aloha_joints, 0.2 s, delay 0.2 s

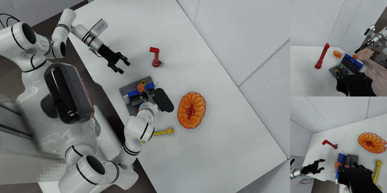R joints 20 129 -96 -124 -153 -105 213, 312 -46 192, 35 43 -83, 12 -90 -42, 43. L joints -16 -122 17 46 129 110 -77, 288 155 126, 39 -87 -29, -77 -48 42, 55. Camera 144 -314 1347, 13 24 -96, 87 -49 -1
[-0.286, -2.132, 0.305, 0.796, 2.257, 1.916, -1.345, 1.00, 0.343, 2.243, -1.668, -2.163, -2.679, -1.827, 3.722, 0.79]

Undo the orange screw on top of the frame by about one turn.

[-0.286, -2.132, 0.305, 0.796, 2.257, 1.916, -1.345, 1.00, 0.789, 2.251, -1.707, -1.945, -2.753, -2.047, 4.223, 0.78]
